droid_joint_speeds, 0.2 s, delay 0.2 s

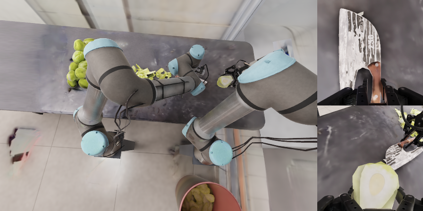R joints 47 -69 106 -98 -69 2, 475 -430 73, -9 57 -82, 78 55 30, 78. L joints 34 -54 90 -126 -90 -124, 485 -169 26, 0 0 -100, -93 37 0, 27. Camera 5 6 896, 30 1 -95, 7 -100 2

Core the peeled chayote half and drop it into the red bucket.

[0.00, -0.02, 0.03, -0.02, 0.01, -1.60, 0.56, 0.00, 0.01, -0.01, 0.00, 0.00, 0.00, 1.00]
